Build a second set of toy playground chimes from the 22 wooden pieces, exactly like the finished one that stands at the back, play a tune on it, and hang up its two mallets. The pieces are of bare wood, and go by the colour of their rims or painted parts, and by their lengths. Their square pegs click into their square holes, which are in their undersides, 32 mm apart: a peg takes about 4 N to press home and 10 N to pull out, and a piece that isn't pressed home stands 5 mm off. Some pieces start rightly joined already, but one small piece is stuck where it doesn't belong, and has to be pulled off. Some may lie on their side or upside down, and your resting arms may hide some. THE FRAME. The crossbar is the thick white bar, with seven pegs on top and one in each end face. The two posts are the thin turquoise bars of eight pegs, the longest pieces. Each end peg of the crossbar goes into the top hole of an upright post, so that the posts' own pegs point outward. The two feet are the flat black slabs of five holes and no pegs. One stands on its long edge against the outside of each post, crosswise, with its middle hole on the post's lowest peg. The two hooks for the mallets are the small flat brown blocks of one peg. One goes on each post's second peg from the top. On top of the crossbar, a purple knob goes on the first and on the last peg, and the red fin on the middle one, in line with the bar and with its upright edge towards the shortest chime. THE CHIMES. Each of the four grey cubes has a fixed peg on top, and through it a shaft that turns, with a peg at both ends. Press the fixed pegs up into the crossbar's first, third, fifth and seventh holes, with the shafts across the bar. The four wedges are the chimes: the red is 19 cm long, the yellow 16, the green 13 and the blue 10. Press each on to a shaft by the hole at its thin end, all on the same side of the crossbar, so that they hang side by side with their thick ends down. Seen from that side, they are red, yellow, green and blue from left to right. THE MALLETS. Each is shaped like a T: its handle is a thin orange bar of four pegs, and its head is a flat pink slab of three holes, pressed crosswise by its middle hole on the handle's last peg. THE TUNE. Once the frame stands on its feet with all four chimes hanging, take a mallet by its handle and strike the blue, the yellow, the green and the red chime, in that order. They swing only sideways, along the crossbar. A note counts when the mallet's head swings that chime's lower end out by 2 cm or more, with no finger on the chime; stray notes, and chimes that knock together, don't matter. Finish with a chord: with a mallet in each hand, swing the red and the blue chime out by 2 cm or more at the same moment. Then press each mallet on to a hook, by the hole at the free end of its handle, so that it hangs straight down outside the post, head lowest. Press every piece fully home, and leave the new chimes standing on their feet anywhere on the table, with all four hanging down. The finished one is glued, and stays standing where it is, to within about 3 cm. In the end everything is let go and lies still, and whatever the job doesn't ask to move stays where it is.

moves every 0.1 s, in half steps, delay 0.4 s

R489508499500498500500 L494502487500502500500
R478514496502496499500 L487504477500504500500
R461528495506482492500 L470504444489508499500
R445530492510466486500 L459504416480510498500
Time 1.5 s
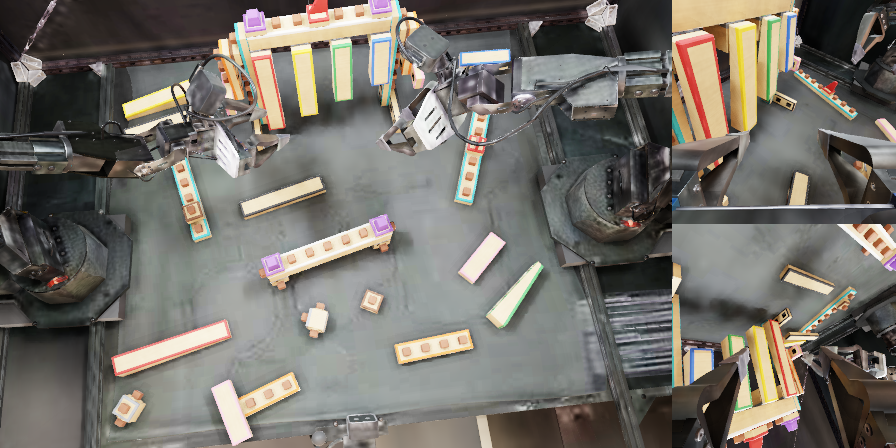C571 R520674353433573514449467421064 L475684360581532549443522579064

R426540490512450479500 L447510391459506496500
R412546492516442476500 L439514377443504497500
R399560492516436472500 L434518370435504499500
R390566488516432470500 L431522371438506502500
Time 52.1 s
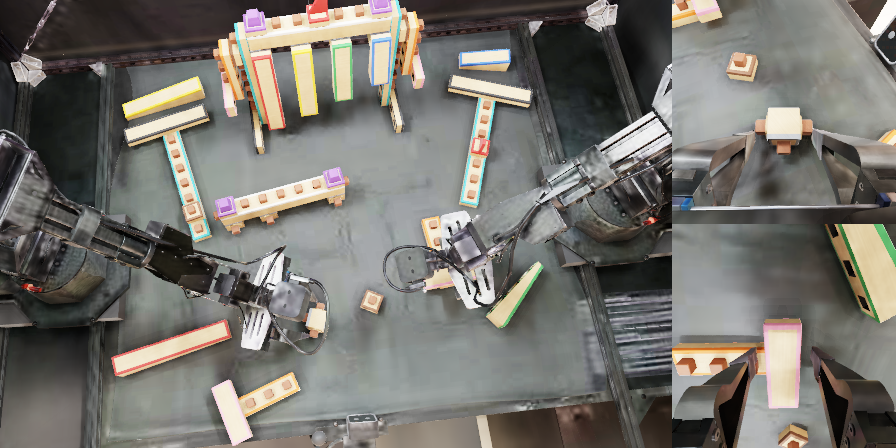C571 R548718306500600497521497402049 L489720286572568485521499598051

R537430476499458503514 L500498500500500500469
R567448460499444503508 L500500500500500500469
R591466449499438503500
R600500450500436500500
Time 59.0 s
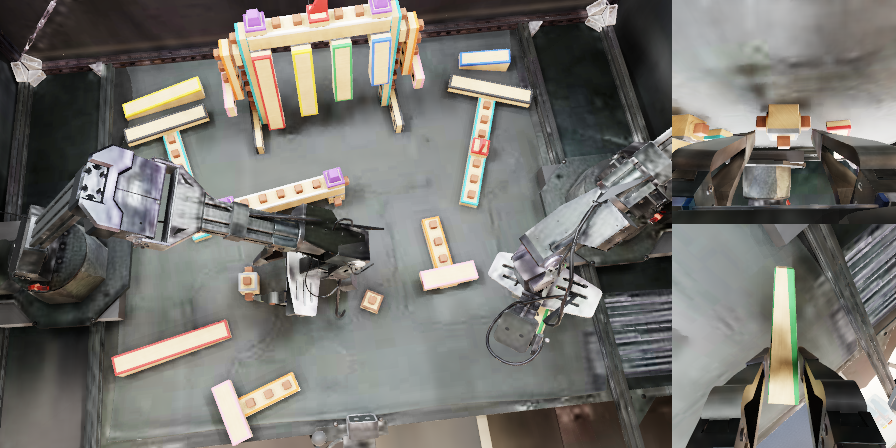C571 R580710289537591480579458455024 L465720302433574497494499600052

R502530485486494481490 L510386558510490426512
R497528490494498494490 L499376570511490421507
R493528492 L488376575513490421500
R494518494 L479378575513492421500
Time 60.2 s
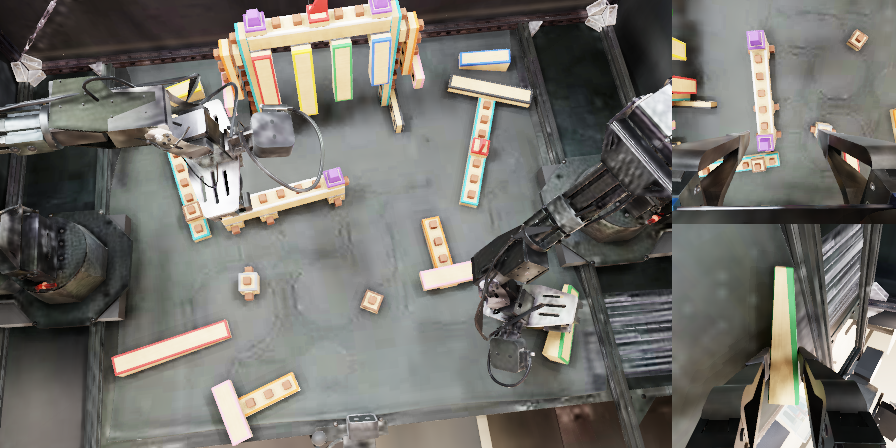C571 R588721282569566470563425480024 L468670327535593510478498598063

R494502495 L503508501
R494502495 L503508503
R494502495 L503506503
R492502496 L503506503
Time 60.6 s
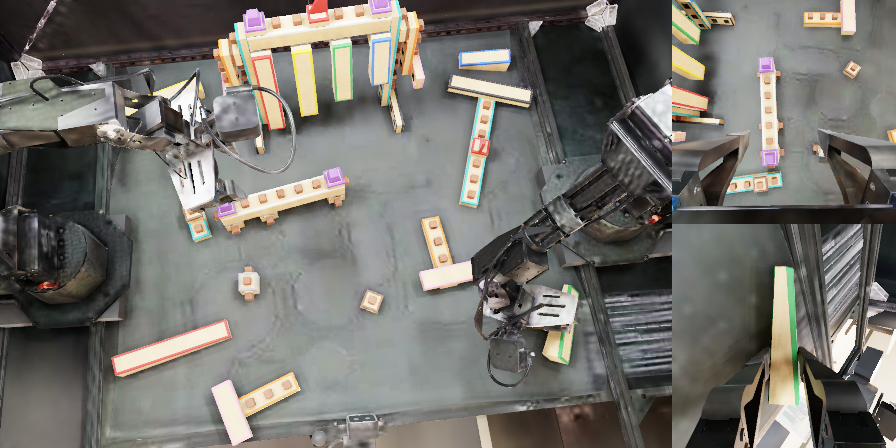C571 R588721282569566470563425480024 L467667329550586513477499597063

R494502495 L501506504
R492500496 L501506502
R492500496
R494502495
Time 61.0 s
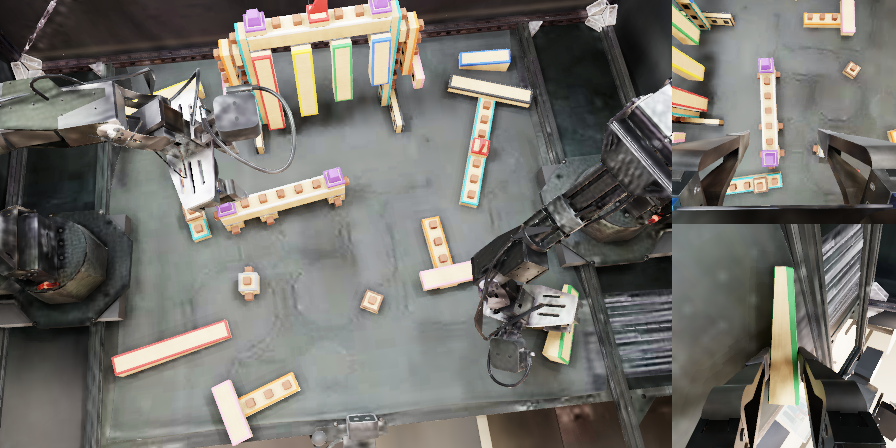C571 R588721282569566470563425480024 L467667329550586513477499597063

R494502495
R494500495
R492500496
R497500499
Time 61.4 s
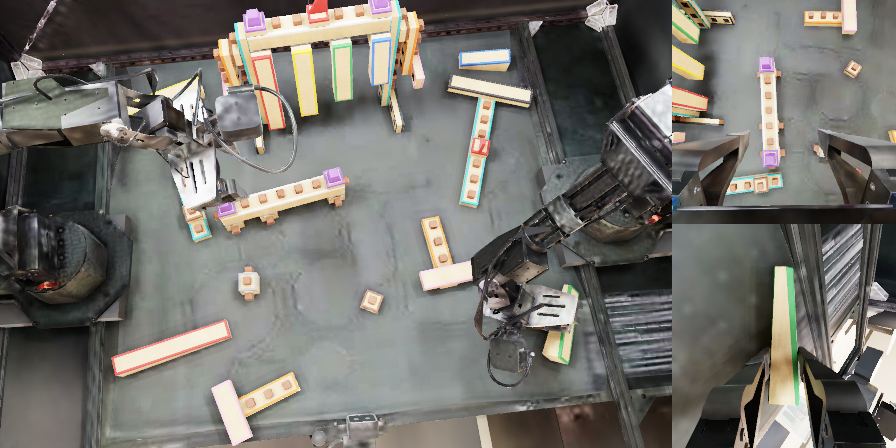C571 R588721282569566470563425480024 L467667329550586513477499597063

R503498501500500500490
R503498501500500500515
R503498501500500500515
R500498500500500500513
R503496501
R503496501
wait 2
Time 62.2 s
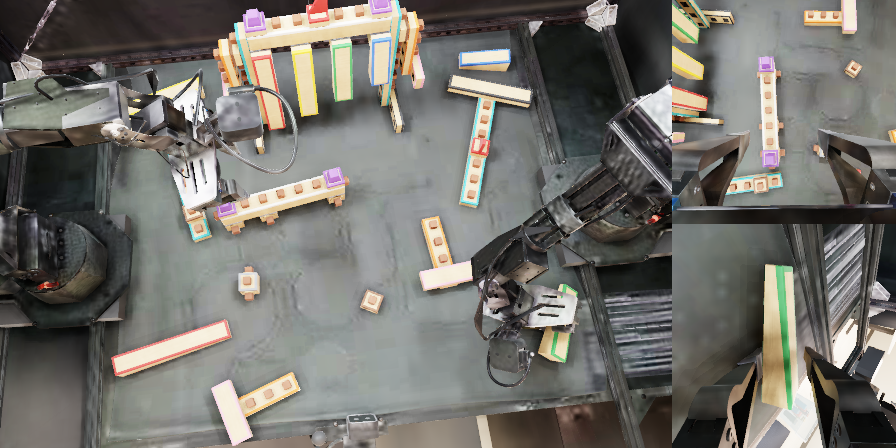C571 R588721282569566470563425480037 L467668329549586512477499597063

hold
hold
R491490505
R483480507
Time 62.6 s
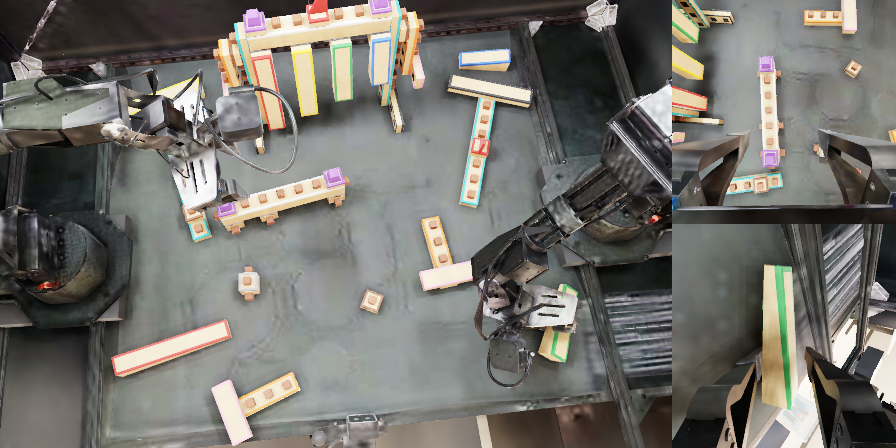C571 R588721282569566470563425480038 L467668329549586512477499597063

R462468514
R445458517
R422458518500502506500
R405462517504502511500
R381468516510500524526
R367472518514500538526
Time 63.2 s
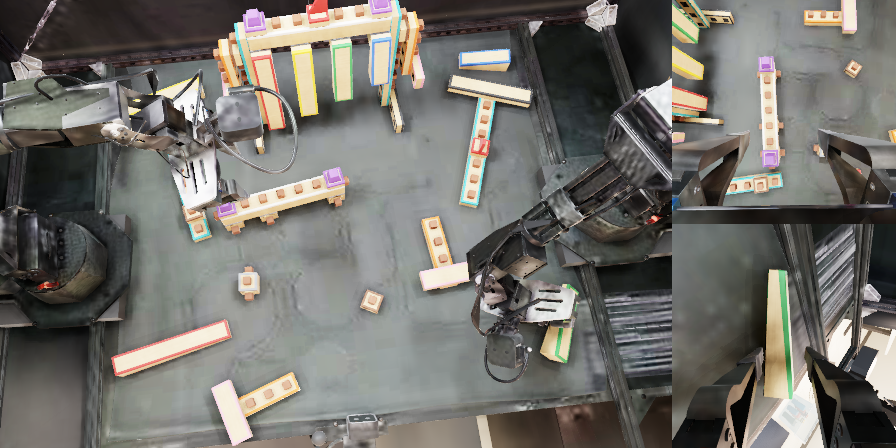C571 R586717284570565471562424480038 L467668329549586512477499597063

R355478518516500545514
R346480516517500549500
R339484514520502550500
R340492516520502550500
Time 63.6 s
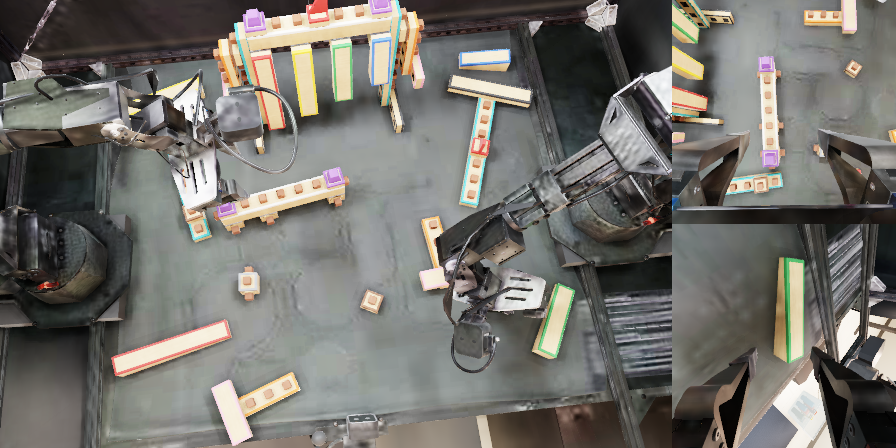C571 R570711287564572473568430476055 L467668329549586512477499597063

R341500514520502550500
R345504514520502552500
R359512512520502550500
R371518509519502548500
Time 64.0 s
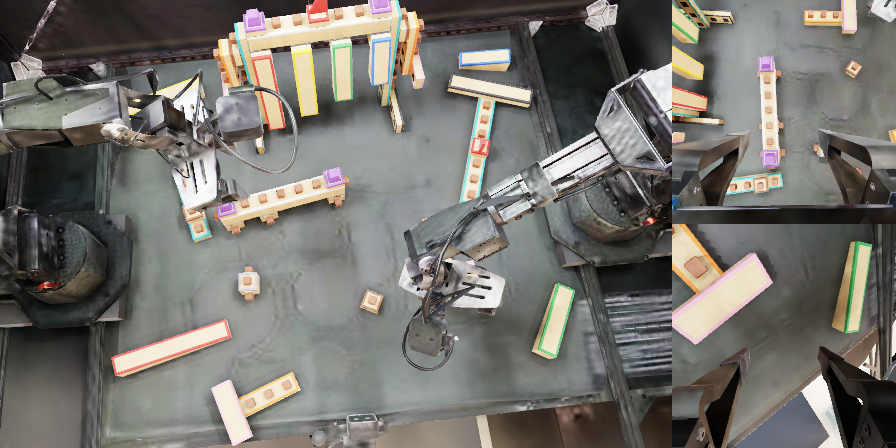C571 R545707290542589482584455470063 L467668329549586512477499597063

R402532501513500534500
R427542495507498523500
R458530494502498512500
R474512489499500509500
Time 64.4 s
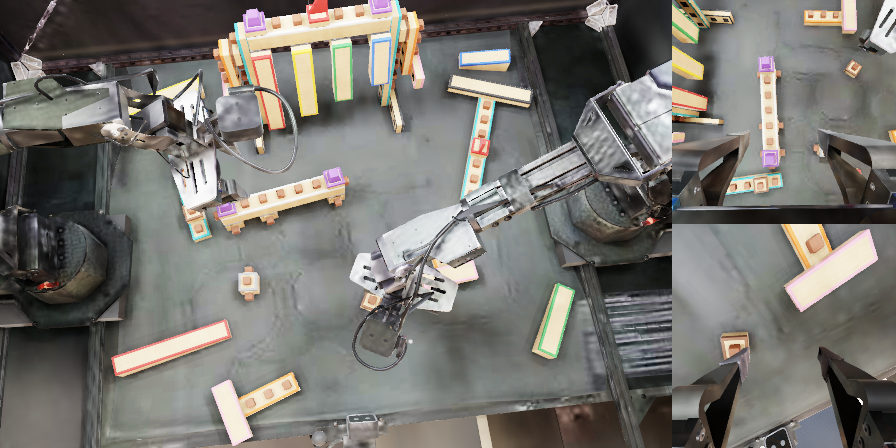C571 R522708294515599494592484465063 L467668329549586512477499597063

R482500491
R484496490
R487494491
R487496491
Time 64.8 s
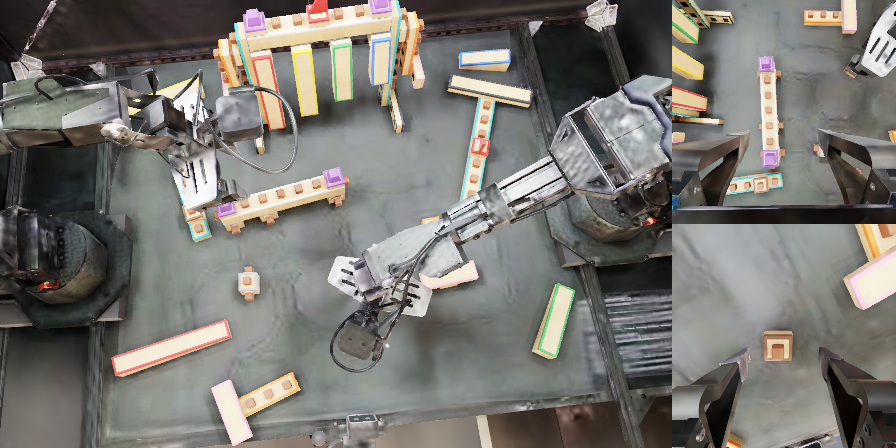C571 R513714295504600500593496465063 L467668329549586512477499597063

R489496493
R494498494
R499500496
hold
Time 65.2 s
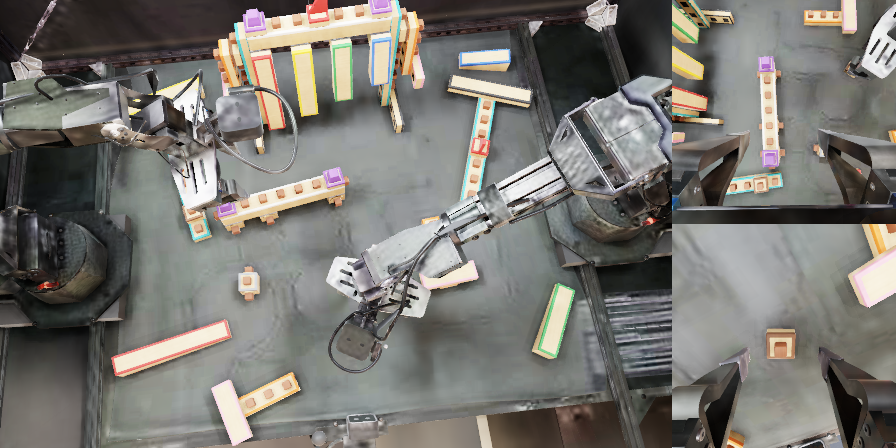C571 R512714294503600499593497464063 L467668329549586512477499597063

hold
hold
hold
hold
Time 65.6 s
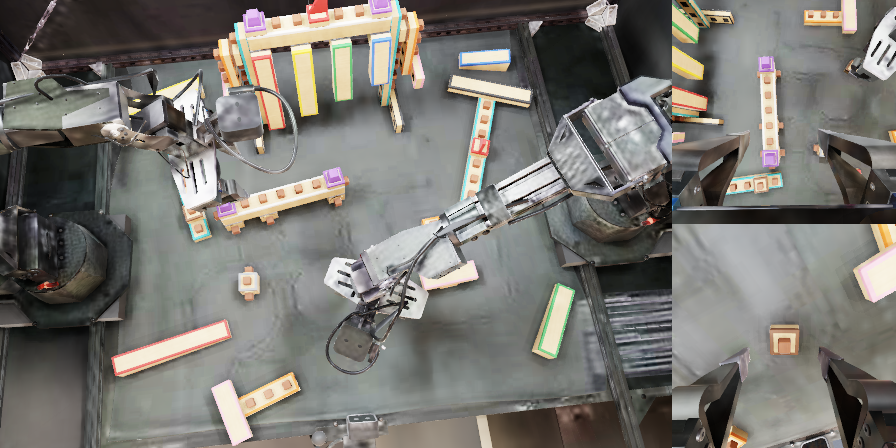C571 R511714294502600499593498464063 L467668329549586512477499597063

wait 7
R499508498
R500516500
R500526500
R503532501
R505530503
R508528504
R510526505
R509526503
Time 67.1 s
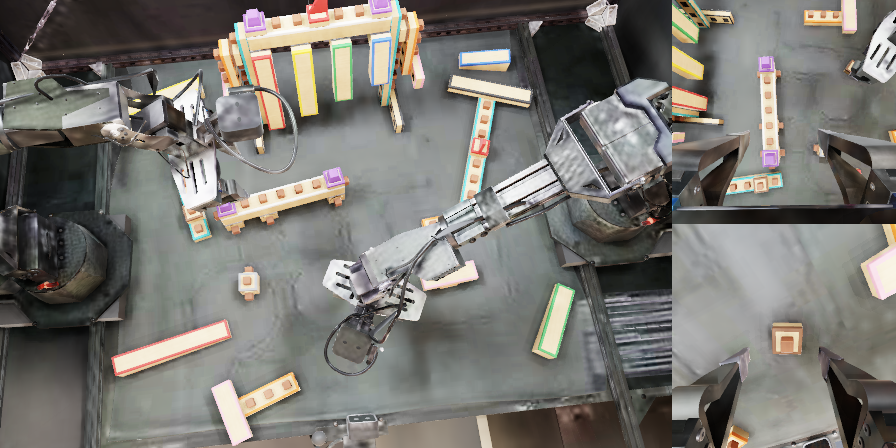C571 R510716293500600498593499464063 L467668329549586512477499597063

R509526503
R510524505
R510516505503500497488
R509512503501500497488
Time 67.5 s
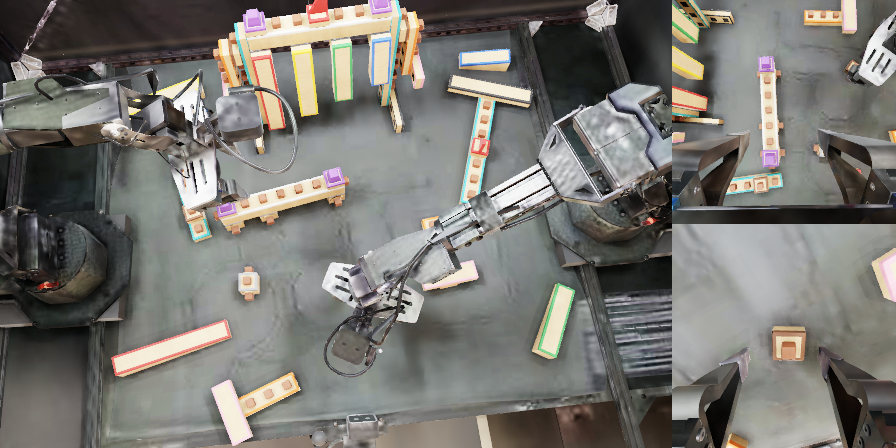C571 R510719293500600498593499464063 L467668329549586512477499597063

R509510503501500496493
R510510505
R510510505
R508506504
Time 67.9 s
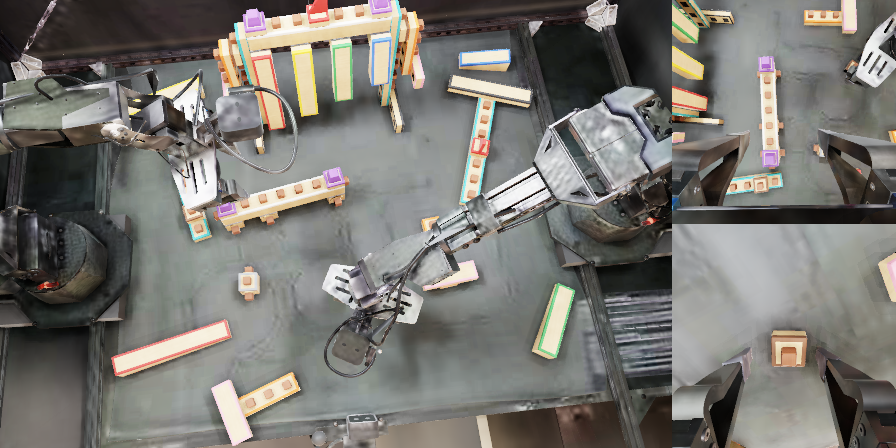C571 R510721293500600498593499464055 L467668329549586512477499597063

R503502503502500499488
R501502504500500500488
R503504503502500499493
hold
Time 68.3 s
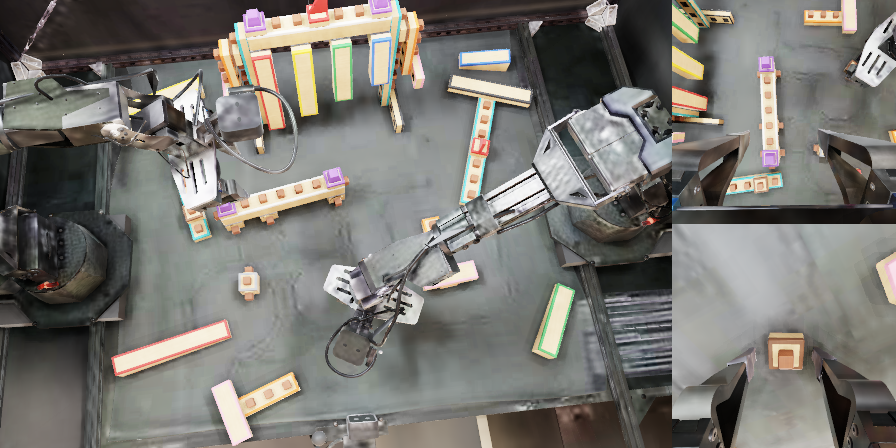C571 R511722293501600498593498464052 L467668329549586512477499597063

hold
hold
R498500501500500500460
R498500501500500500460
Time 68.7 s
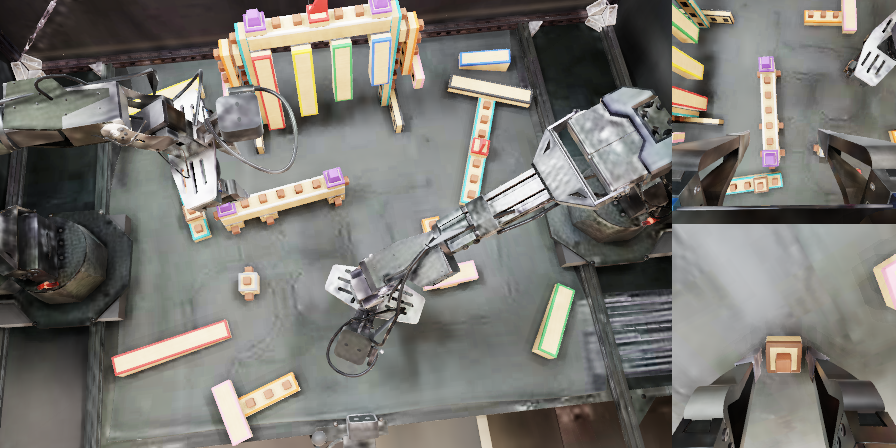C571 R511722293501600499593498464040 L467668329549586512477499597063

R499500498500500500470
R499500498500500500470
R500498500500500500470
hold
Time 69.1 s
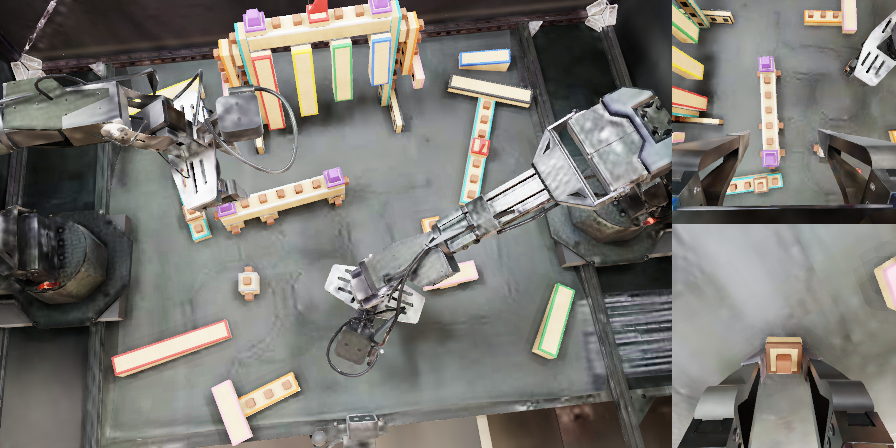C571 R511723293501600499593498464031 L467668329549586512477499597063

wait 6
R499478498
R499454498
R514436517498498501490
R523424535497496505490
R547432565497494505490
R567446588499496503490
R581456605501496502490
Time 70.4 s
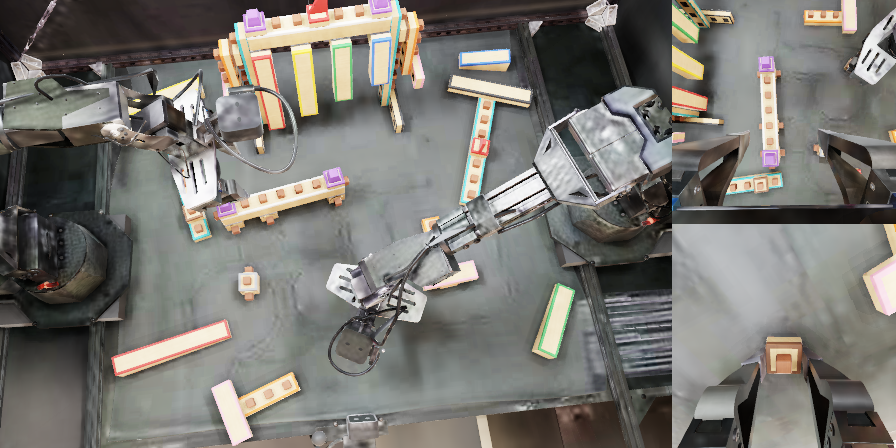C571 R513720294504600500593496465031 L467668329549586512477499597063

R589466613
R594476615500498500490
R596482615500498500490
R597490617500498500490
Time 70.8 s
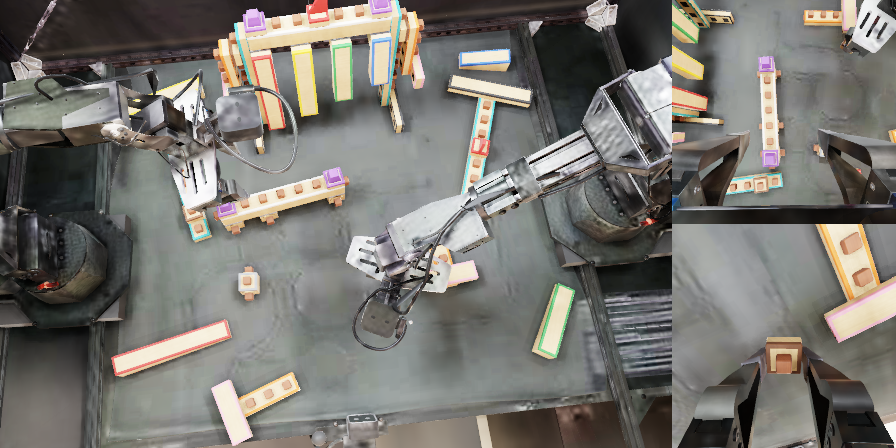C571 R522710304502600499595498469031 L467668329549586512477499597063

R598496614500498500490
R594506607500498500490
R590514600499498498490
R580526584499498498490
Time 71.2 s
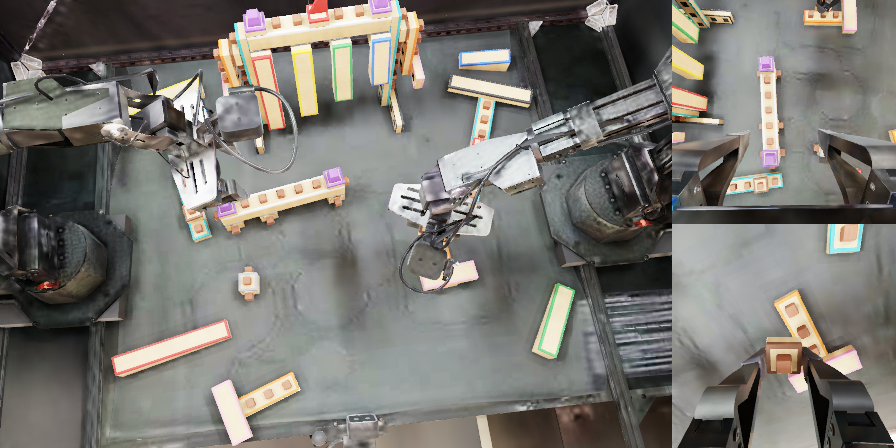C571 R537705324502600500596498473031 L467668329549586512477499597063

R568534571499498498490
R545546543
R527552519
R514540504
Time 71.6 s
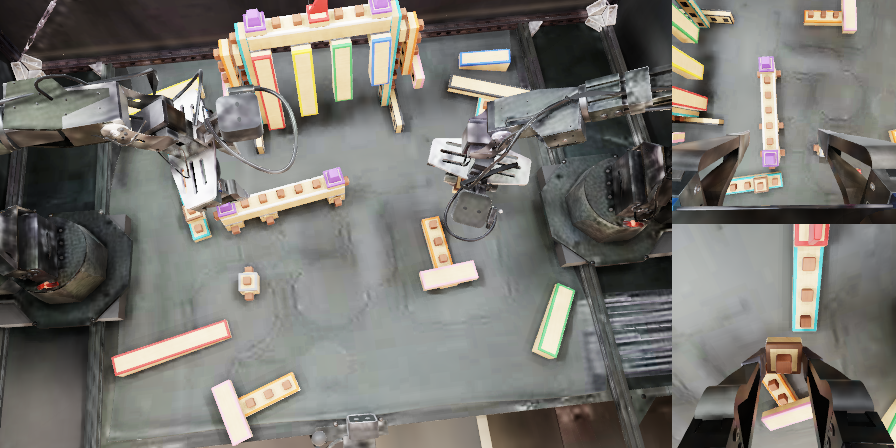C571 R553705342501600500597499476031 L467668329549586512477499597063

R511524501
R510514499
R510512499
R511512501
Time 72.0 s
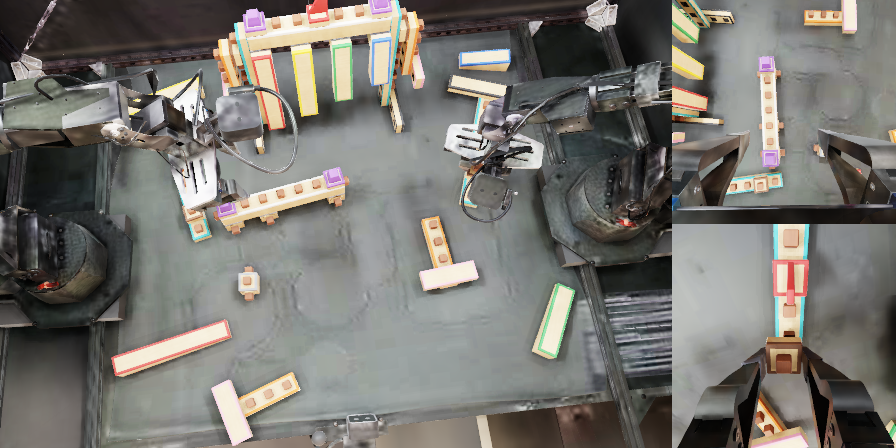C571 R559711349500600500597500477031 L467668329549586512477499597063

R512512498
R508508500
R504506501
hold
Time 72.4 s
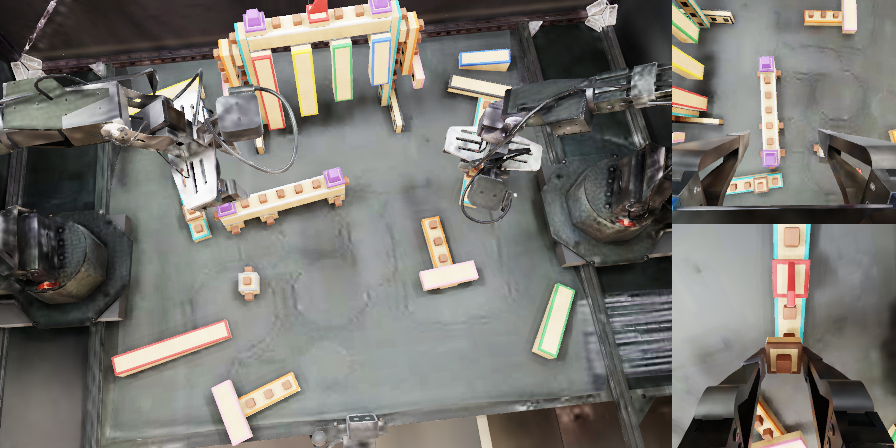C571 R559712349500600500597500477031 L467668329549586512477499597063

hold
hold
hold
R499504498
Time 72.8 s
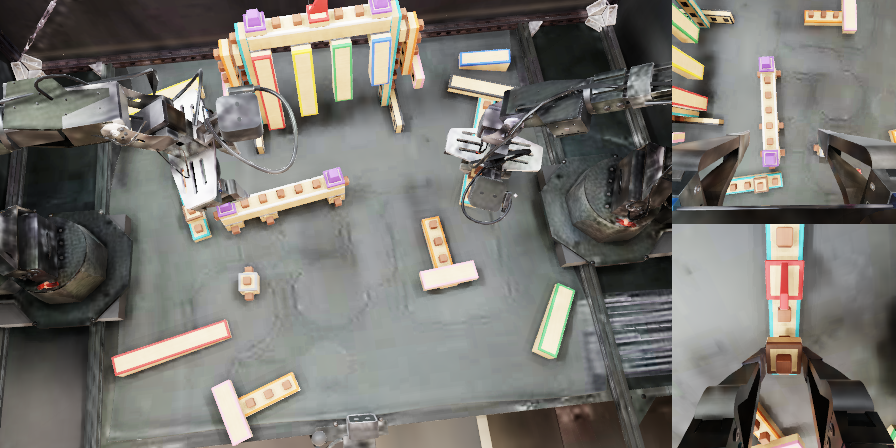C571 R560713349502600499597498477031 L467668329549586512477499597063

R502510499499498498490
R500512500
R500510500
R500506500
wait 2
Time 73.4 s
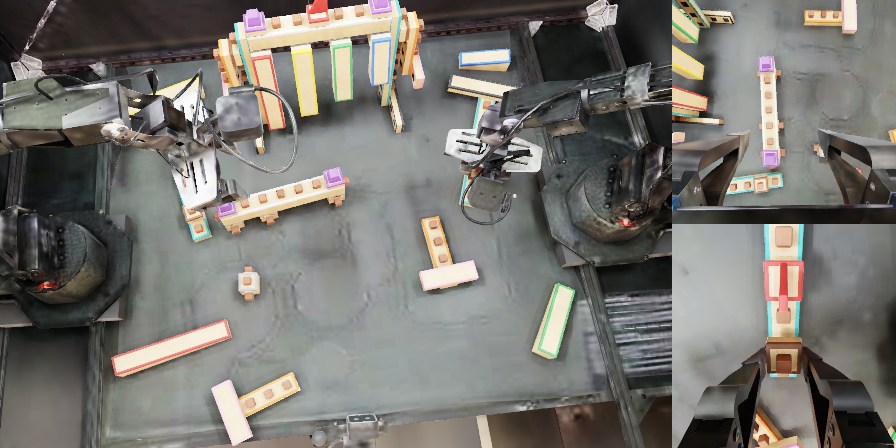C571 R560714349502600499597498477031 L467668329549586512477499597063

hold
hold
hold
hold
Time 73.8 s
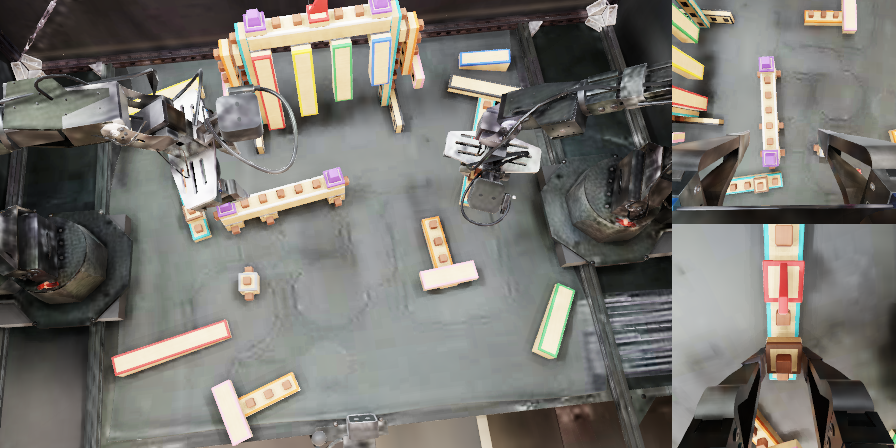C571 R560716349502600499597497478031 L467668329549586512477499597063

hold
R500500500
R498502501
R498504501
R500506500
R502508499
R502508499
R500506500
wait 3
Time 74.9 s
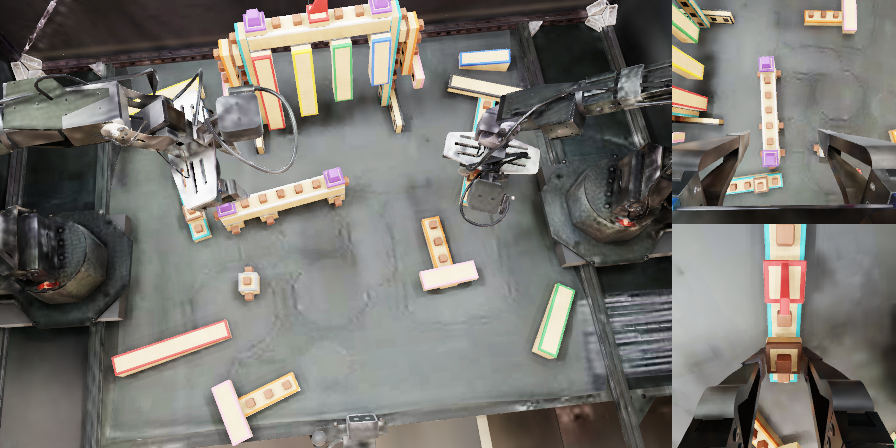C571 R560717349502600499597498478031 L467668329549586512477499597063

hold
R502506499
R502512499
R502512499
R502508499
R504506499499500498490
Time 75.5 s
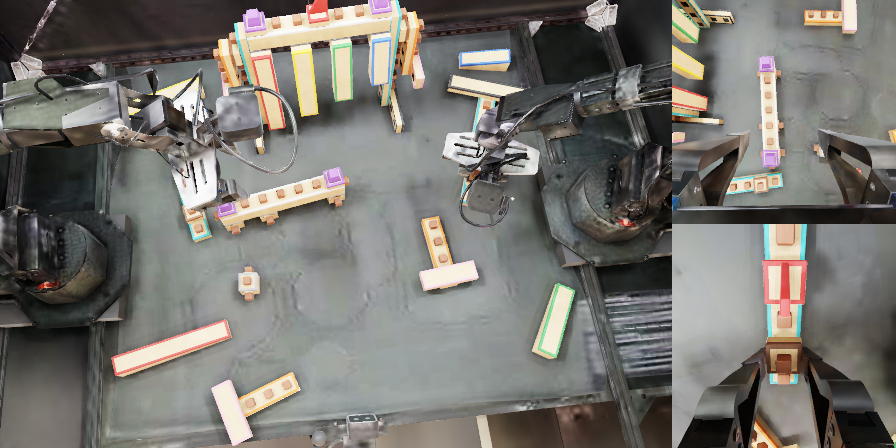C571 R560717349502600499597498478031 L467668329549586512477499597063

R504506499
R506506498
R506506498499504496490
R506504498499508498490
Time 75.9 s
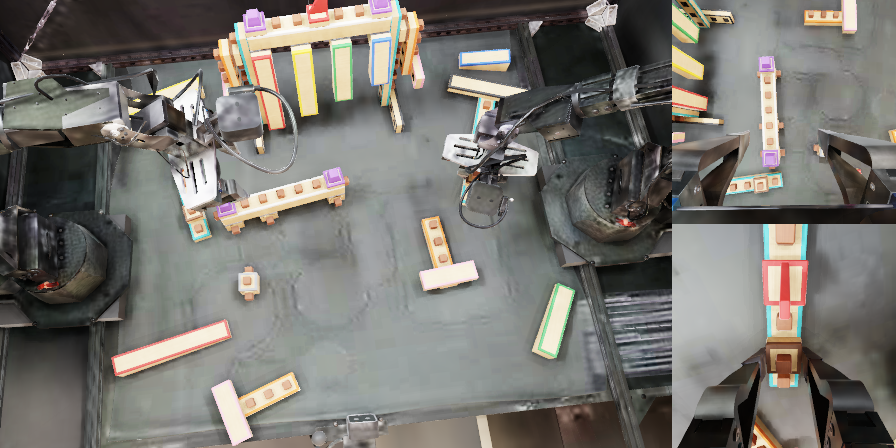C571 R560718349502600499597498478031 L467668329549586512477499597063

R504504499499500498490
R504504499499488498490
R504504499499494498490
R506504498499502498490
R506504498
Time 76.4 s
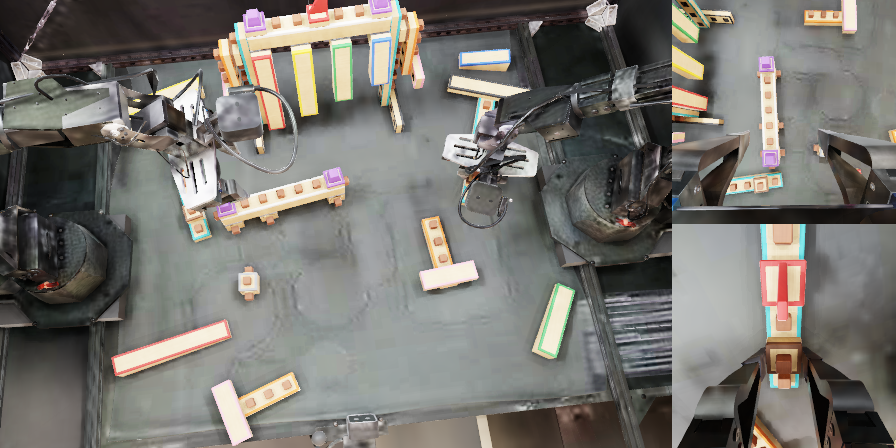C571 R560719349502600499597498477031 L467668329549586512477499597063

R506504498
R506504498
R506504498
R506504498
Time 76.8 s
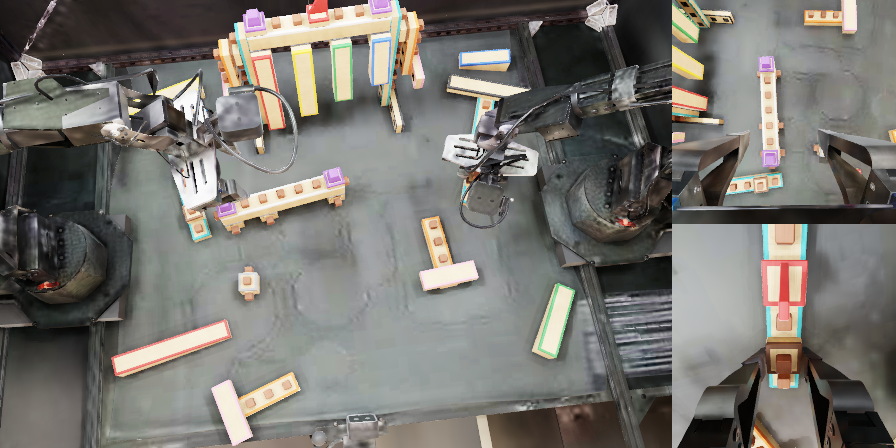C571 R560719349502600499598498478031 L467668329549586512477499597063

R504504499
R504504499
R504504499
R504504499
R504502499
hold
R500500500
R500498500500500500534
R502498499500500500534
R504498499500500500528
R500496500500500500508
R500484500
R498470501
R496448501501504502500
R490432503499510503500
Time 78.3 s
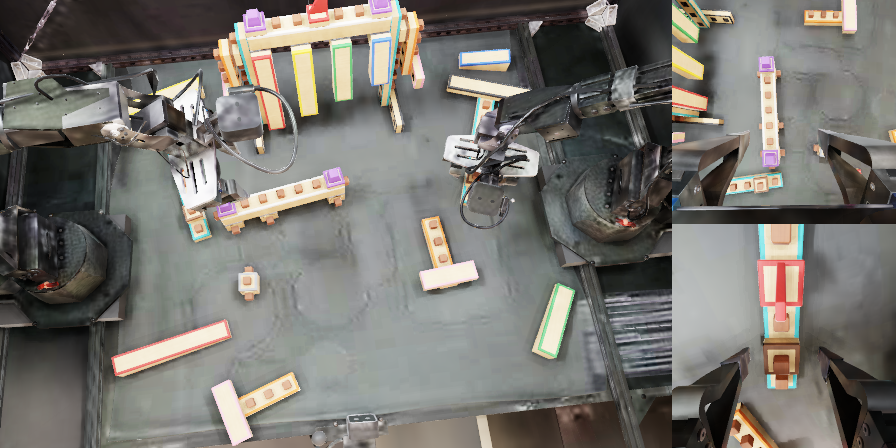C571 R561719349503600499598497478063 L467668329549586512477499597063

R490434507497530503500
R490444509494550502500
R491452518491568499500
R492454521489576497500
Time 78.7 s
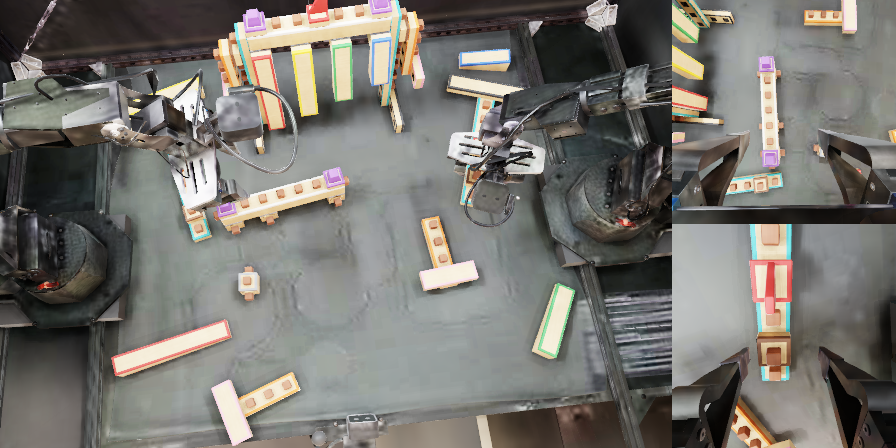C571 R562714349505600498597495477063 L467668329549586512477499597063

R494458527489582497500
R493462531489584497500
R494470535488584495500
R495476539487582493500
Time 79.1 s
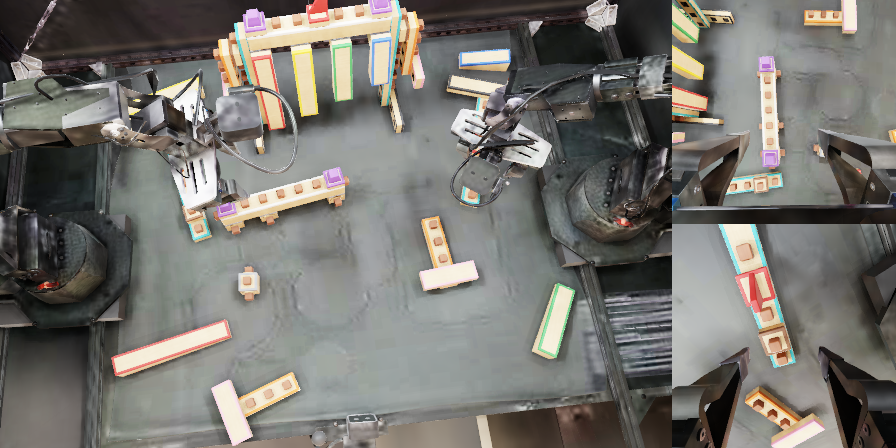C571 R562707351506600492585491447063 L467668329549586512477499597063

R497484543489582491500
R497488545488582489500
R496492547488582489500
R498496549488582487500
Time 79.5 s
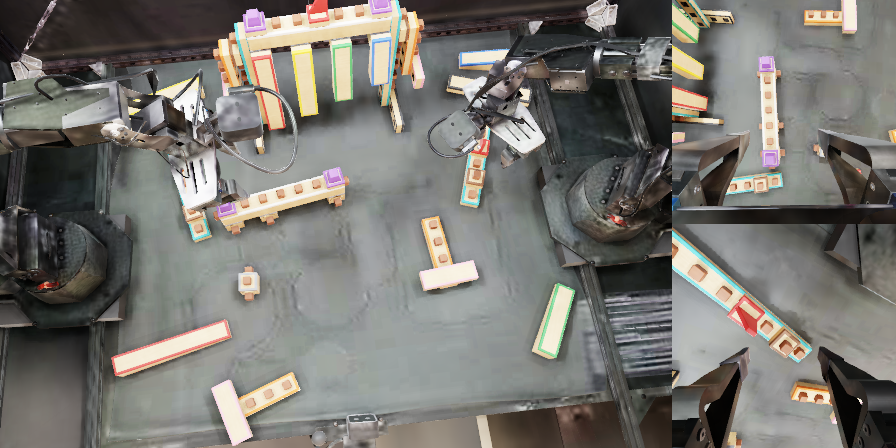C571 R563702357505598483546482413063 L467668329549586512477499597063

R496500549490582486500
R498504549489580485500
R498508547488580483500
R498508547488580483500
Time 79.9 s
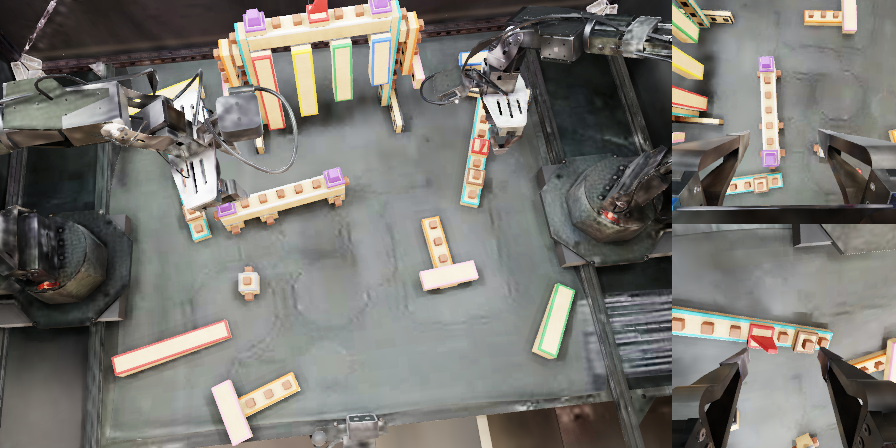C571 R565702365503596473494473404063 L467668329549586512477499597063

R497512545490580482500
R497514545490578480500
R496516541489578478500
R495516537487578477500
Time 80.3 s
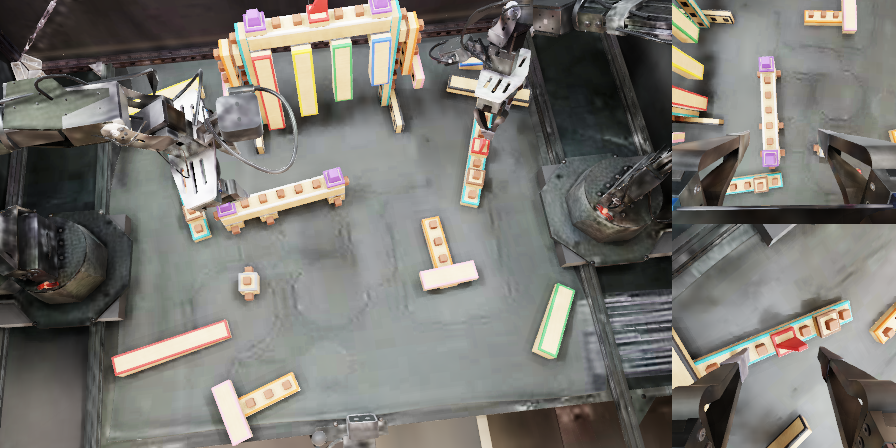C571 R568705373499594465444470423063 L467668329549586512477499597063

R492516530487574479500
R493514525489570478500
R491512519490560480500
R491510518490554482500
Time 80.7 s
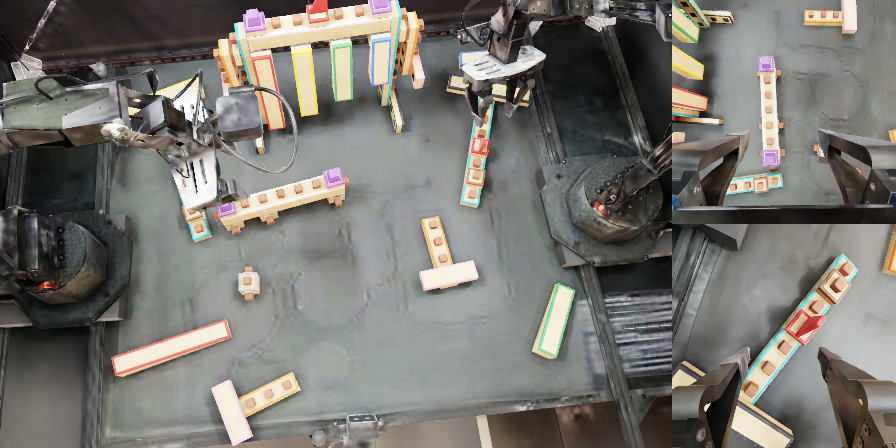C571 R570710379495591458410478463063 L467668329549586512477499597063

R490514509494540487500
R490520503498530492500
R490512503501516496500
R496502501501508497500
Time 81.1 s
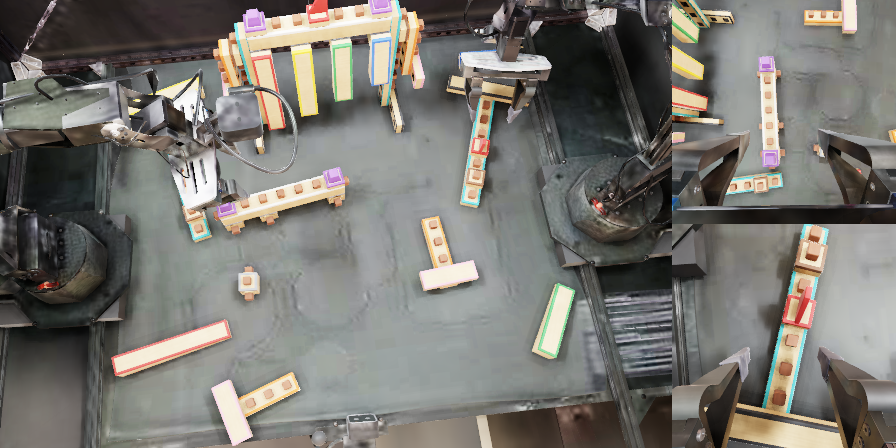C571 R571714380490588453400492506063 L467668329549586512477499597063

R496498501
R496496501
R496496501
R497494503
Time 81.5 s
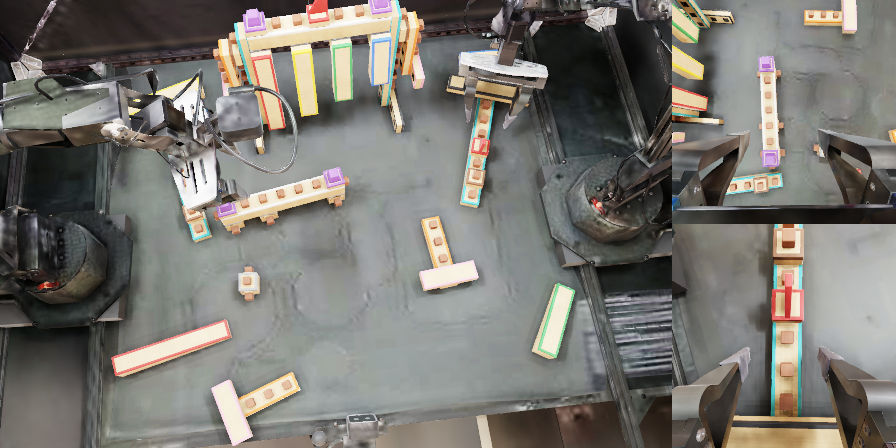C571 R571717381488587452403498522063 L467668329549586512477499597063

R499494503
R499494503
R499496503
R496496501
R499496503
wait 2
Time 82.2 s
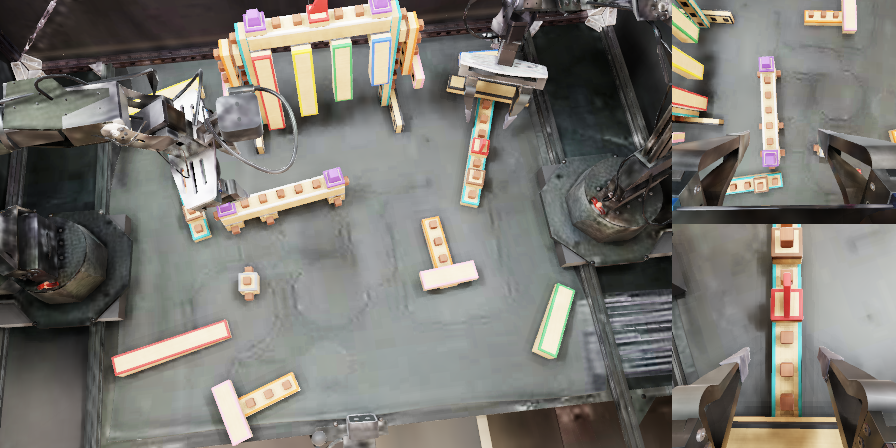C571 R571717381487587453403499523063 L467668329549586512477499597063

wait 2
R499508496
R497514490
R495524485
R497526482
R498526482
R501526483
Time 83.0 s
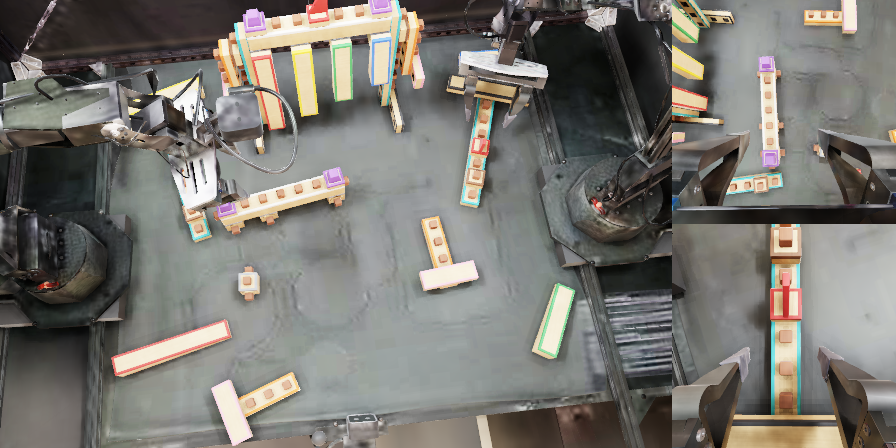C571 R570717381487588454403498524063 L467668329549586512477499597063

R500524481
R501524483
R503524482
R503522482
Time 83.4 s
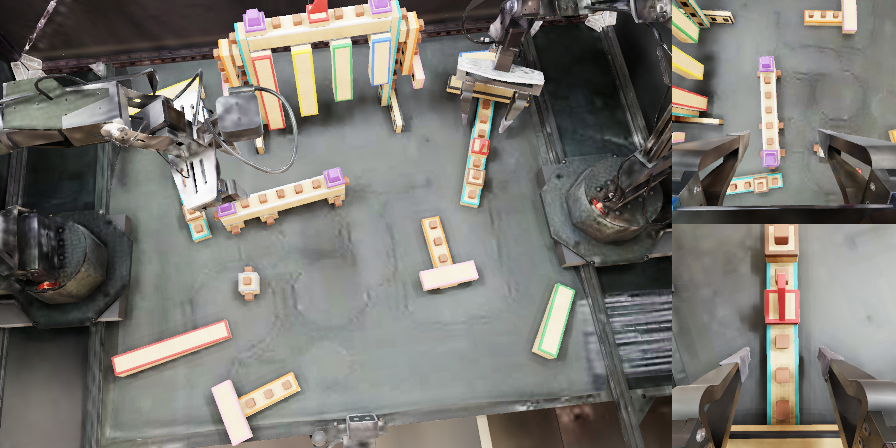C571 R569720380486588455403497524063 L467668329549586512477499597063

R502516487496498499488
R503512489496498499488
R503508489496498499493
R505508490
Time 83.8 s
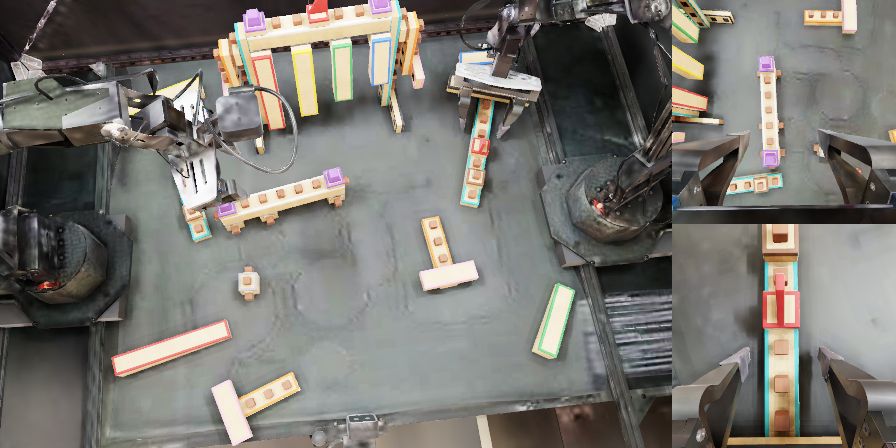C571 R569722378486588455403497524063 L467668329549586512477499597063

R505508490
R505508490
R505506494497500499488
R501504496498498501488
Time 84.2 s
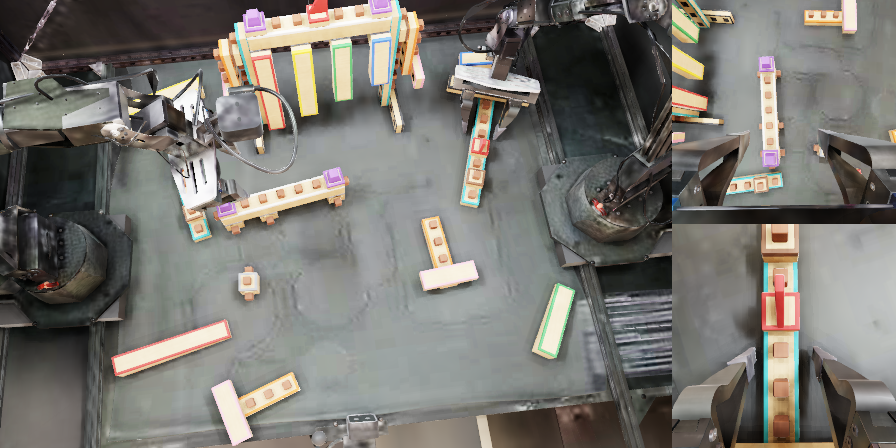C571 R569723378486588455403497524052 L467668329549586513477499597063

R501502497500500500493
hold
hold
hold
